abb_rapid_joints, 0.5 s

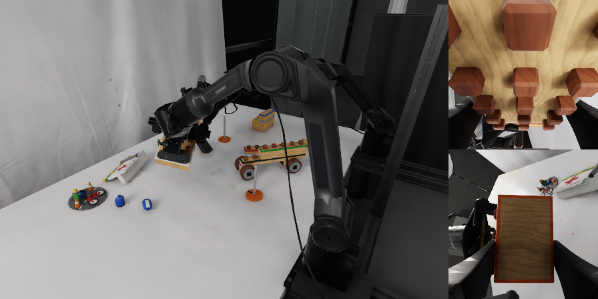R joints 26 140 -116 82 52 -39, 480 112 184, 18 94 -30, 44 -35 -83, 63. L joints 8 110 -69 -80 50 -52, 461 185 174, 54 -69 -49, 84 50 23, 95. Camera -47 715 497, 50 -73 -47, -83 -56 0
T_ROB_R: MoveAbsJ [25.7,140.5,-115.5,82.3,51.8,-39.2], vmax, fine, tool0;
T_ROB_R: g_MoveTo 63.2;
T_ROB_L: MoveAbsJ [8.3,110.0,-68.6,-80.3,50.2,-52.1], vmax, fine, tool0;
T_ROB_L: g_MoveTo 95.2;

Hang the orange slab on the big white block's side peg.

T_ROB_R: MoveAbsJ [24.8,140.6,-116.4,80.7,54.6,-36.7], vmax, fine, tool0;
T_ROB_R: g_MoveTo 22.1;
T_ROB_L: MoveAbsJ [8.3,110.2,-69.2,-79.9,51.4,-52.0], vmax, fine, tool0;
T_ROB_L: g_MoveTo 54.6;
